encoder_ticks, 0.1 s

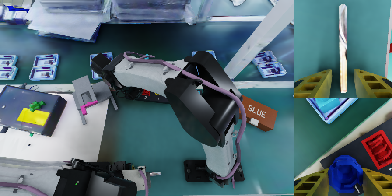R joints 50 121 87 -49 22 88, 319 54 38, 36 -15 -92, -61 -78 -12, 42. L joints -102 46 12 -30 -8 -16, -15 52 13, 4 -45 -89, -99 -11 1, 30. Camera 22 2 590, 41 -1 -91, -2 -100 0
2618,3428,3043,1492,2298,3049,42,888,2576,2189,1703,1961,1861,30

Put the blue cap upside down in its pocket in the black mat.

2593,3491,3154,1378,2234,3022,28,887,2580,2186,1700,1962,1861,30
